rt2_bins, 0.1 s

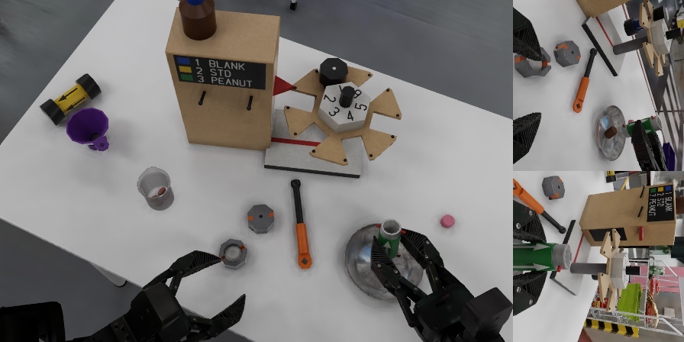R 459 -86 99, 62 74 -26, 77 -64 1, 32. L 305 110 61, 78 -39 -49, -51 -85 -12, 64. Camera 158 -4 826, 39 19 -90, 43 -90 0

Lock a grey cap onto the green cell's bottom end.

0 128 128 128 128 128 128 201 128 131 125 126 128 128 79
